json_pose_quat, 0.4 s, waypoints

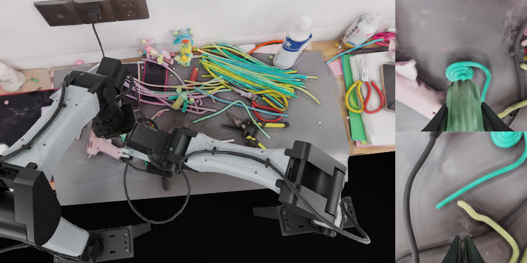R 211 114 53, 12 34 -93, 95 -32 1, 4. L 291 196 72, -10 -1 -99, 17 -99 0, 26. Camera 66 17 800, 26 -3 -96, -13 -99 0
{"right": {"position": [0.211, 0.114, 0.053], "rotation": [0.102, -0.797, -0.576, -0.149], "gripper": 0.004}, "left": {"position": [0.291, 0.196, 0.072], "rotation": [0.002, 0.995, 0.084, -0.050], "gripper": 0.026}}

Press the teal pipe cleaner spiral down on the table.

{"right": {"position": [0.209, 0.130, 0.057], "rotation": [0.118, -0.782, -0.591, -0.160]}, "left": {"position": [0.292, 0.195, 0.072], "rotation": [-0.003, 0.995, 0.086, -0.047], "gripper": 0.024}}
